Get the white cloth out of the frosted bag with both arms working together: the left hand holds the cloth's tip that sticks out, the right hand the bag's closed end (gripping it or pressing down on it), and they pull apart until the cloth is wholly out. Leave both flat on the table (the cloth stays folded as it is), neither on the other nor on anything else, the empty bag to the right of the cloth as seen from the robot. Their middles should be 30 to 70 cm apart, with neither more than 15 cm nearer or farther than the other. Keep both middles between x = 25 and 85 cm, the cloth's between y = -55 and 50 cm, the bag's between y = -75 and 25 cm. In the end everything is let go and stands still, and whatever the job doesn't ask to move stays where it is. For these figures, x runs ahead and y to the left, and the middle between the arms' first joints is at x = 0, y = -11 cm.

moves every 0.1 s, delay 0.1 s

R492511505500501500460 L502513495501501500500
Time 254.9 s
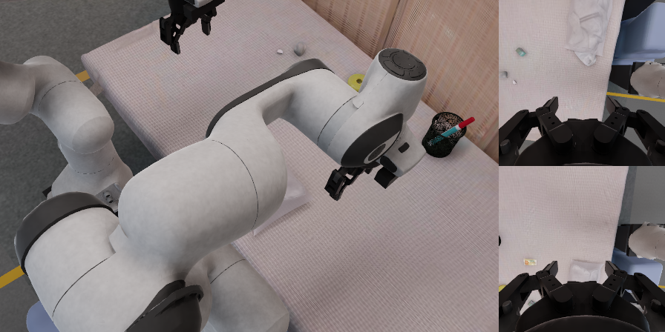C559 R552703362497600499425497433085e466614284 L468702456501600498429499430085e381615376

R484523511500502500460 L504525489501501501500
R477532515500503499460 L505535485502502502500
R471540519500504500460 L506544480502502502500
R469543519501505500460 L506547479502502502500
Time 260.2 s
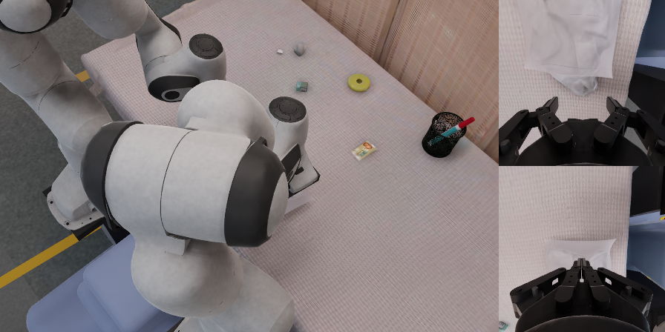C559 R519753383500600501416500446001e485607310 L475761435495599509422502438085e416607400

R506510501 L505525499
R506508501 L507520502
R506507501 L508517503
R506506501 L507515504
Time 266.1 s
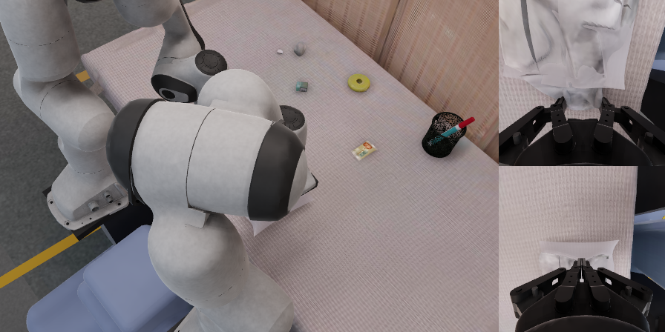C559 R519759383500600501415500447001e490608317 L476773436494600507422500438053e430612419

R506505501 L474497538
R506505501 L470498544
R506505501 L472498540
R506505501 L473498540
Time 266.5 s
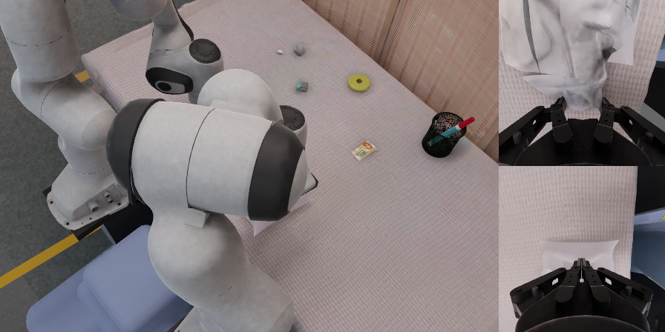C559 R519759383500600501415500447001e490608317 L470773445493600507422499437053e428612421

R506505501 L475498540
R506505501 L477498539
R506505501 L476498541
R506505501 L476499542
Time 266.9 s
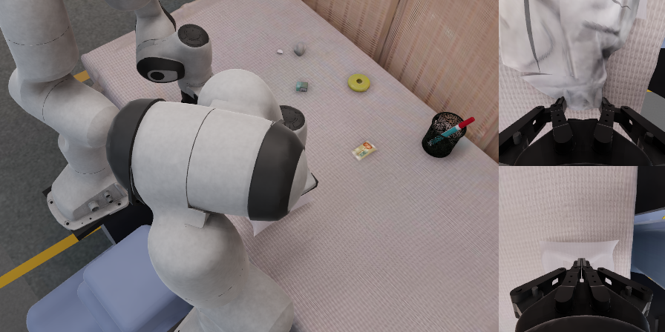C559 R519759383500600501415500447001e490608317 L462772457492599507423498437053e425612424

R506505501 L477500540
R506505501 L477501540499501497490
R506505501 L477502540499501497490
R506505501 L479502538499501497490
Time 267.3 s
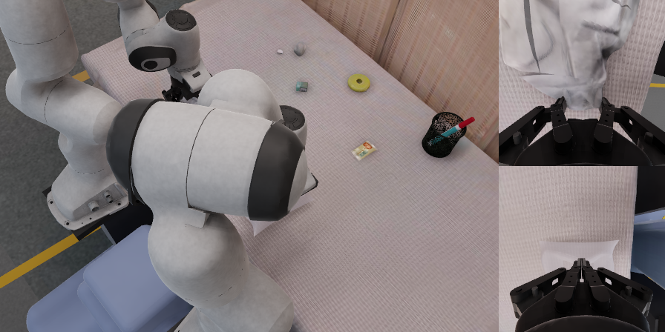C559 R519759383500600501415500447001e490608317 L454772469492599507422498437053e421613427

R506505501 L478502540499501497490
R506505501 L478503541
R506505501 L479503540
R506505501 L478503541
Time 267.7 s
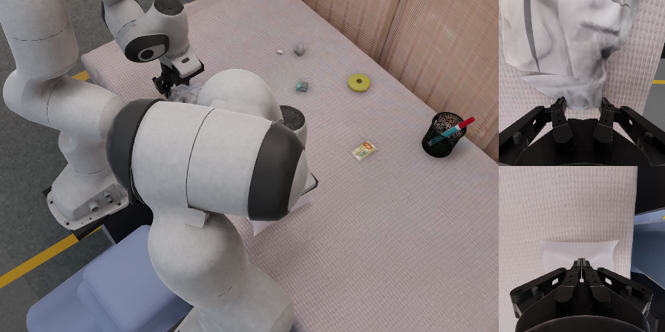C559 R519759383500600501415500447001e490608317 L447771480493600507423498437053e419614430

R506505501 L478504542
R506505501 L479504540
R506505501 L480504538
R506505501 L483504533
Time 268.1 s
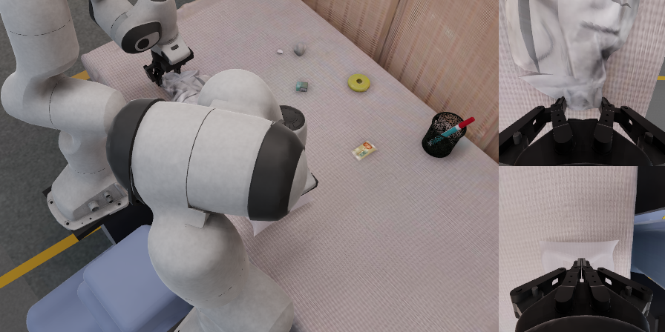C559 R519759383500600501415500447001e490608317 L439772492494600507423499437053e416615435

R506505501 L486504528
R506505501 L489504523
R506505501 L493504518
R506505501 L494504515
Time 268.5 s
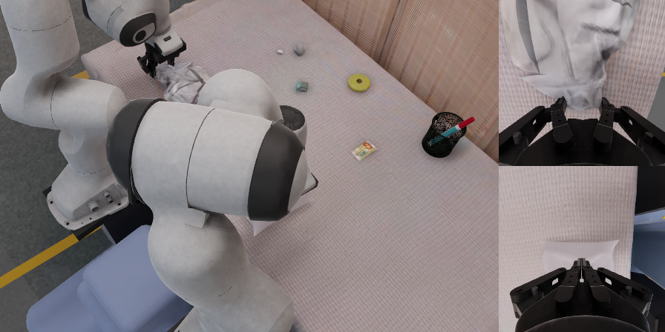C559 R519759383500600501415500447001e490608317 L434772500494600507423500437053e415617439

R506505501 L495503513
R506505501 L495503512
R506505501 L495502511
R506505501 L495502511
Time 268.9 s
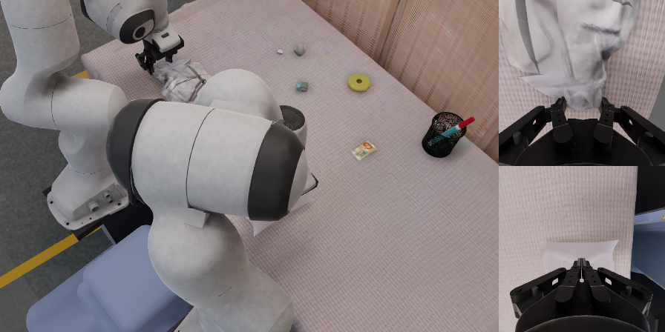C559 R519759383500600501415500447001e490608317 L433773503494600507422499437053e414618440

R506505501 L495502511
R506505501 L496502509
R506505501 L498502507
R506505501 L499502505
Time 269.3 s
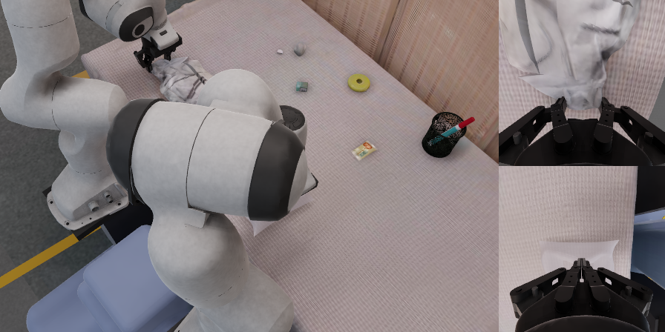C559 R519759383500600501415500447001e490608317 L431773505494600507422499437053e413618441

R506505501 L500502503
R506505501 L500502503
R506505501 L500502503
R506505501 L500502503
R506505501 L500501503
R506505501 L500501503
R506505501 L500501503
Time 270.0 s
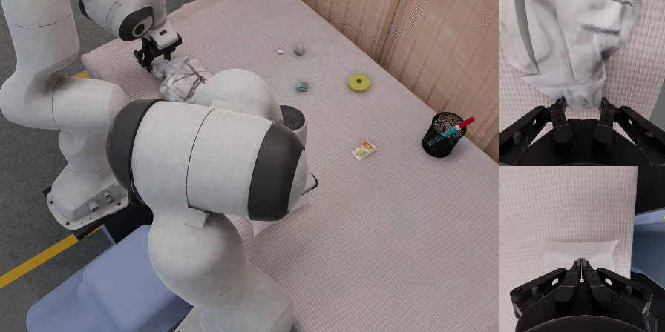C559 R519759383500600501415500447001e490608317 L431773506494600507422499437053e413619442

R506505501 L500501502
R506505501 L500501502
R506505501
R506505501
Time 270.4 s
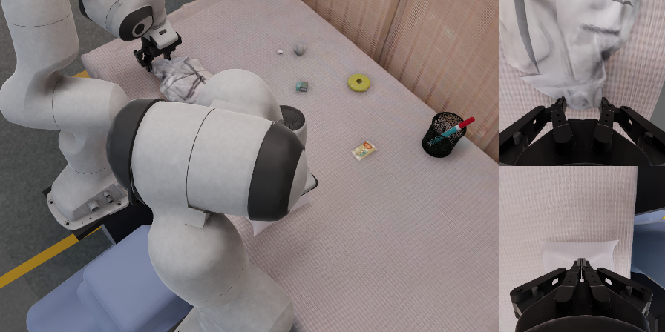C559 R519759383500600501415500447001e490608317 L431773506494600507422500437053e413619442

R506505501
R506495501499499500540 L500501501500500500532
R506484501499499500540 L500501500500500500532
R506474499499499500540 L500493500500500500531
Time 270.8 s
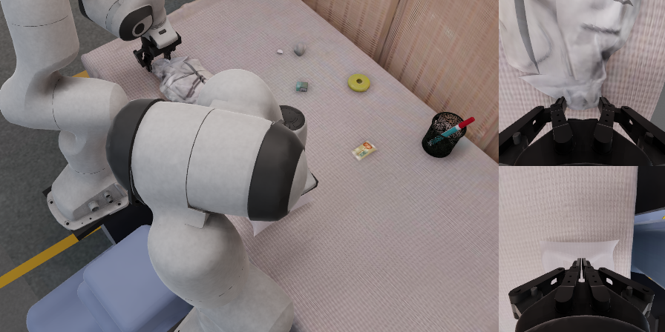C559 R519759383500600501415500447009e489607317 L431773506494600507422500437058e412619442

R507465497498499500540 L500485500500500500522
R508458494499499499540 L499471501501500500514
R509455492500498499540 L497459501501500501506
R508460490500498500540 L494451503
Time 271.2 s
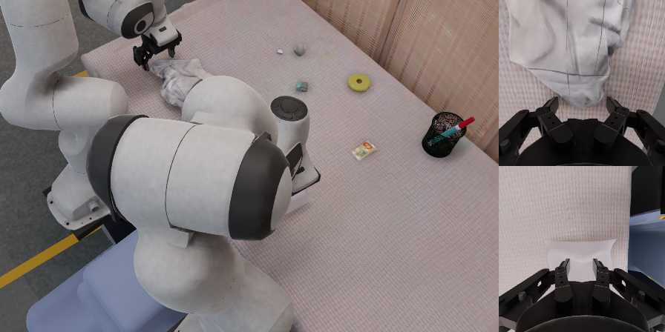C559 R520752383500600500415500448047e485607311 L432771507495600505422500437084e412618441

R507466490500498500534 L492450504
R505473490500497501524 L491454503
R504479491500497501515 L491462501
R502485492500497501505 L493474498
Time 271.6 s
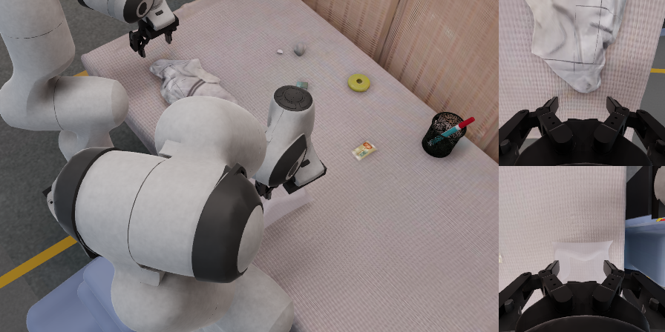C559 R522744382501600500415501448082e478608301 L430759510495600506422500437084e411613432

R502488492 L494479498
R501489492 L495483498
R501489491 L495483498
R501489492 L496483499
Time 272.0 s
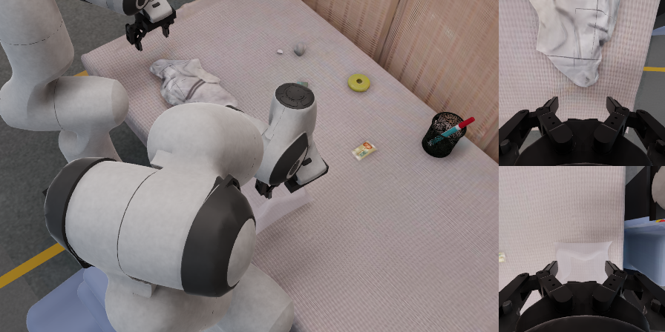C559 R523742381501600501415501447085e476609298 L429754511495600506422500437084e411612427

R501489492 L496483499
R501489492 L496483499
R501489492 L495483499
R501490492 L496485499
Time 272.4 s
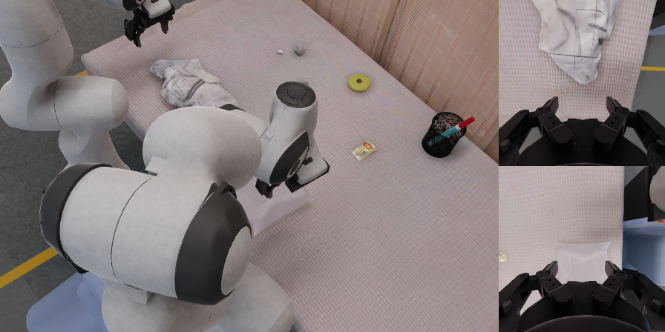C559 R523740381501600500415501447085e475609297 L429752512495600506422500437084e411611426

R501492493 L496488498
R501493493 L497490497
R500494493 L497492496
R500494493 L497493496
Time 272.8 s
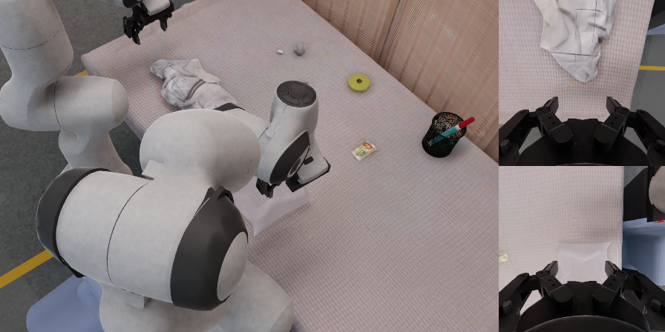C559 R523739380501600501415502447085e474609296 L428750513495600506422500437084e411611424

R500494493 L497493496
R500494494 L498493496
R500494494 L498493496
R500494494 L498493496
R501494494 L498493496
R501494494 L498493496
R501495495 L498493496
R500496495 L498495496
R500497496 L499497496
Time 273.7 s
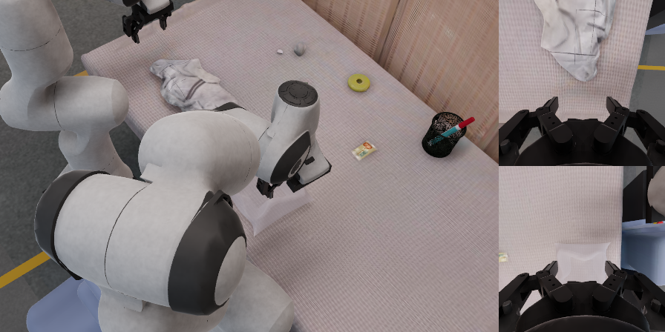C559 R523739380501600500415501447085e474610295 L428748513494600506422500437084e411610423

R500497496 L499500495
R500497496 L499501495
R500497496 L499502495
R500497496 L499502495
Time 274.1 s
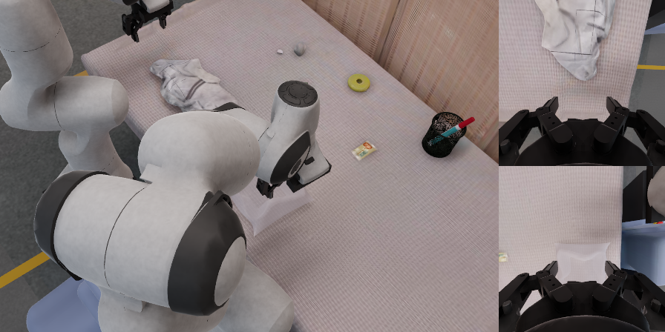C559 R523739380501600500416501446085e474610295 L428748513494600507422500437084e411610423

R500497497 L499502495
R500497498 L499501495
R500498498 L499501495
L499501496
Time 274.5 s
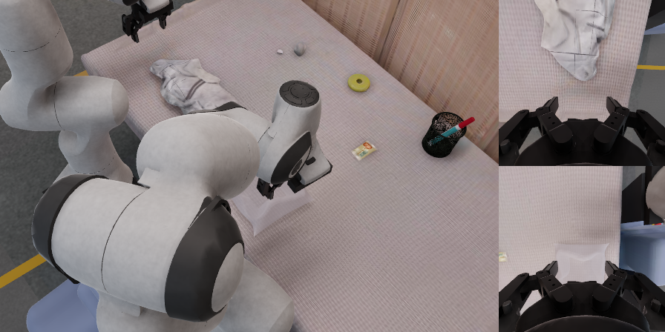C559 R523738379500600500416500446085e473610294 L428748512494600506422499437084e411610423

L499501497
L499500497
L500500497
L500500497
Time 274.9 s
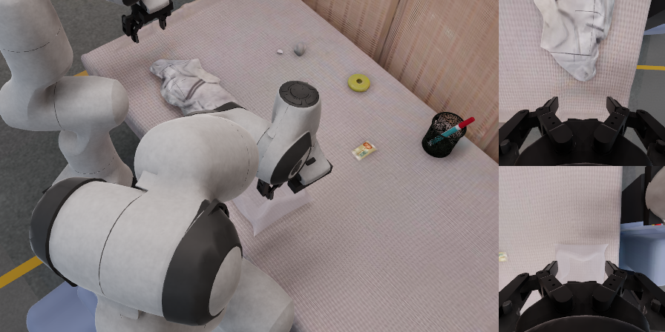C559 R523738379500600500416500445085e473610293 L428748512494600506422499437084e411610423

L500500497
L499500497
L500500497
L500500498
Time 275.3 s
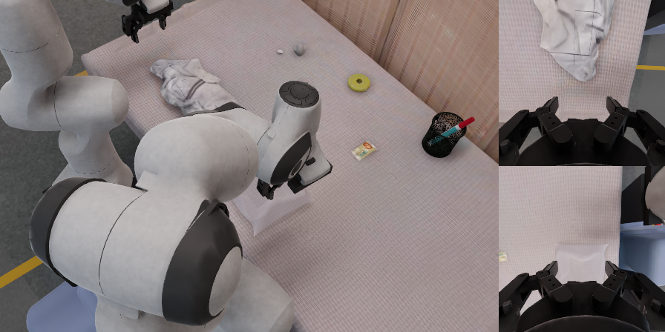C559 R523738379500600500416500445085e473610293 L428748512494600506422499437084e411610422

hold
hold
hold
hold
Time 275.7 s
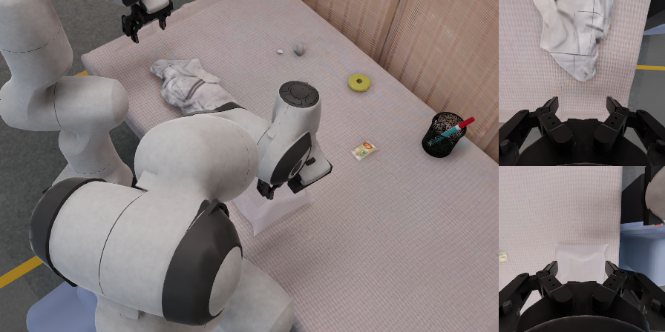C559 R523738379500600500416500445085e473610293 L428748512494600506422499437084e411610422

hold
hold
hold
hold
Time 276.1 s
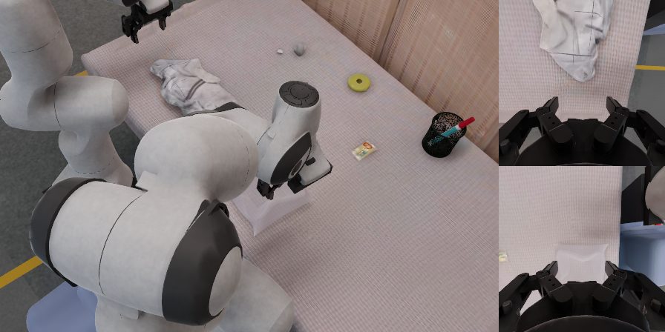C559 R523738379500600500416500445085e473610293 L428748512494600506422499437084e411610422

done
